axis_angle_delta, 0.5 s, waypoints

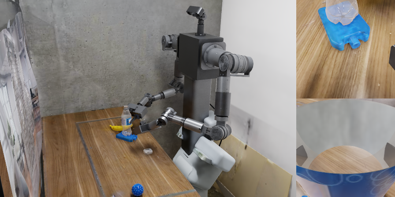R 472 -107 131, 74 60 -30, 63 -78 0, 66. L 431 30 100, 23 -79 -57, -97 -24 -5, 79. Camera 996 1732 989, -33 -88 -34, -94 35 0

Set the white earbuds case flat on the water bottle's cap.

right position: 0.0 0.0 0.0; gripper: 6.1
left position: -2.3 12.7 -2.7; rotation: 0.74 0.22 -0.64 23.4; gripper: 8.0
